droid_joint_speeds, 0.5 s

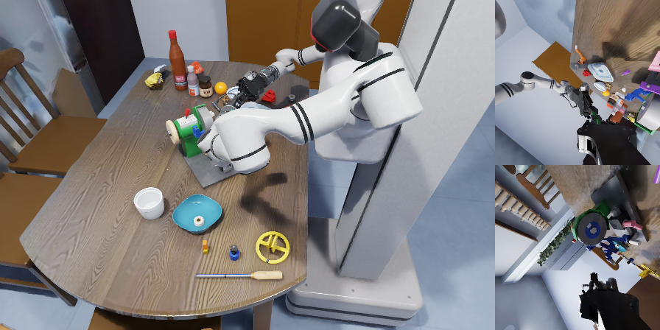R joints 3 98 -95 -52 -39 -87 195, 318 -155 234, 43 90 7, -63 36 -69, 2. L joints -61 -86 165 70 157 -41 -86, 321 -121 250, 0 -98 -21, 77 14 -63, 8. Camera 158 725 807, 11 -70 -71, -99 -15 -1

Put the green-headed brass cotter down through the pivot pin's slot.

[0.00, 0.00, 0.00, -0.01, 0.00, 0.01, 0.01, 0.73, 0.00, 0.00, 0.00, 0.00, 0.00, 0.00, 0.00, 1.00]
